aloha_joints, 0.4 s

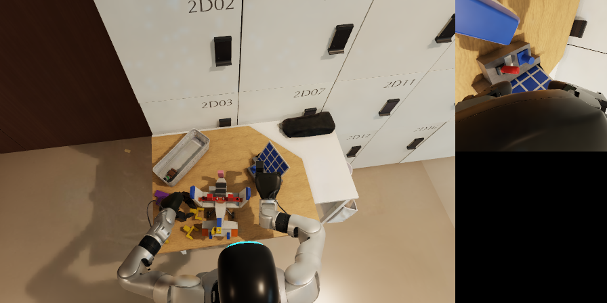R joints -51 -33 82 7 8 68 -66, 398 -113 123, 71 5 -70, 68 23 70, 45, tips -31 56 132, -31 108 127, -56 43 54. L joints -27 62 -49 -3 -23 28 4, 292 149 63, -14 -63 -77, 99 -3 -16, 15, tips 6 73 128, 2 93 130, 43 42 58. Camera -32 39 1115, 47 -3 -88, -7 -100 0
[-0.473, 1.075, -0.854, -0.057, -0.400, 0.482, 0.065, 0.16, 0.006, 0.073, 0.128, 0.002, 0.093, 0.130, 0.043, 0.042, 0.058, -0.898, -0.577, 1.423, 0.117, 0.147, 1.192, -1.143, 0.47, -0.031, 0.056, 0.132, -0.031, 0.108, 0.127, -0.056, 0.043, 0.054]

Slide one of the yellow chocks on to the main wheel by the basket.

[-0.403, 1.056, -0.818, -0.167, -0.449, 0.598, 0.235, 0.00, 0.006, 0.073, 0.128, 0.002, 0.093, 0.130, 0.043, 0.042, 0.058, -0.898, -0.577, 1.423, 0.117, 0.147, 1.192, -1.143, 0.52, -0.031, 0.056, 0.132, -0.031, 0.108, 0.127, -0.056, 0.043, 0.054]
